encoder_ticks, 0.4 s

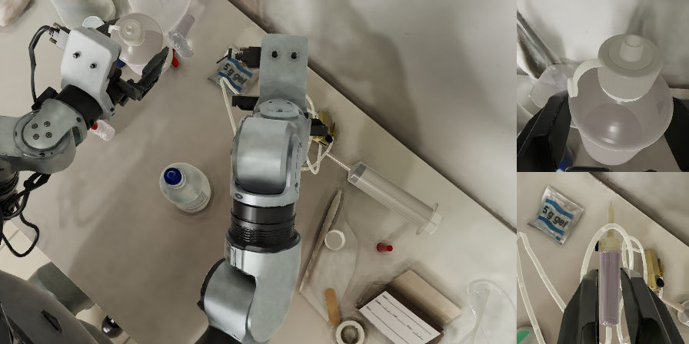R joints -91 -7 18 35 26 88 12, 380 22 124, 39 31 -87, 61 -79 -1, 14. L joints -22 23 10 -52 -56 72 53, 311 191 163, 93 21 -32, 18 -98 -10, 60. Camera 225 -96 746, 11 12 -99, 69 -73 -1
1012,1973,2255,2441,2349,3048,2183,14,1801,2312,2165,1460,1411,2866,2656,60

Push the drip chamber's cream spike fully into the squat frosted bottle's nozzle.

719,1690,2716,2356,2661,3090,2465,0,1613,2294,2127,1522,1300,2991,2833,42
